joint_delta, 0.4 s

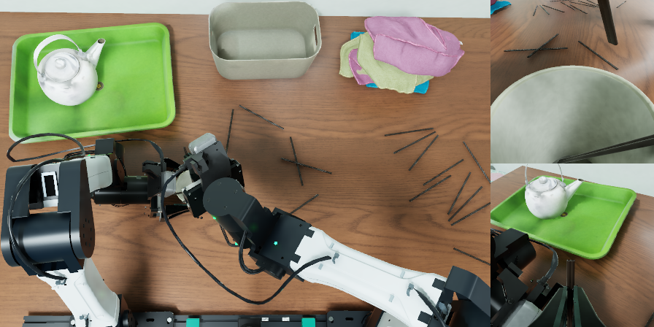R joints 59 88 53 12 20 15, 287 111 214, 74 56 -38, 56 -82 -11, 3. L joints 6 114 48 -37 76 103, 274 118 63, 6 -97 -23, -100 -6 0, 67. Camera 44 39 904, 33 -3 -94, -1 -100 3

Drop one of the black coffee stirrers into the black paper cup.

R514562451630505429497 L500500500500500500499
